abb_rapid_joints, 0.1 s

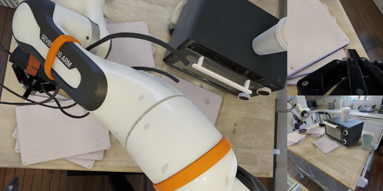R joints 5 51 19 -83 27 103 30, 515 361 63, -59 49 -64, 46 86 24, 2. Camera 454 202 735, 7 -26 -96, -3 -97 26
MoveAbsJ [5.0,51.5,19.4,-82.5,27.4,103.5,29.7], vmax, fine, tool0;
g_MoveTo 2.0;

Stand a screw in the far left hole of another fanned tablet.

MoveAbsJ [3.5,55.6,20.4,-77.6,32.5,95.8,40.3], vmax, fine, tool0;
g_MoveTo 0.1;
